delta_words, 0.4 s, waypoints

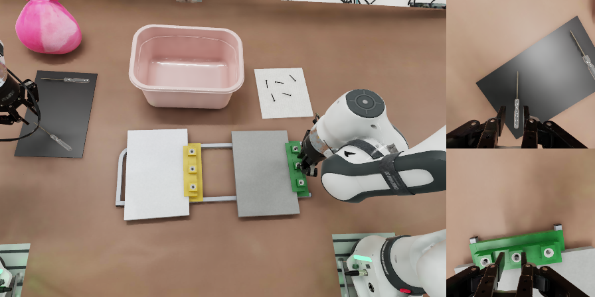R 313 798 286, 1 100 2, -11 2 -99, 25. L -443 742 371, 0 100 0, 56 -1 83, 27. Camera 859, 9 92 37, 99 -10 0

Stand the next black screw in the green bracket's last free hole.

R up 34 away 31 ccw 16 tipleft 3 close 1 L right 0 open 1
